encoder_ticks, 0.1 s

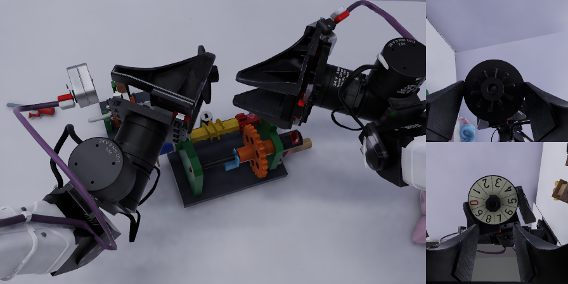R joints 13 93 45 47 -58 91, 329 -59 249, 32 95 -2, -3 -1 -100, 43. L joints -47 94 35 69 -26 -79, 342 3 252, 92 -34 17, -19 -5 98, 75. Camera 3 12 706, 47 -5 -88, -1 -100 5
2196,3108,2561,2578,1390,3079,43,1508,3113,2449,2832,1748,1151,75

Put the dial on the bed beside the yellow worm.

2197,3111,2567,2596,1399,3078,43,1508,3113,2449,2832,1748,1151,35
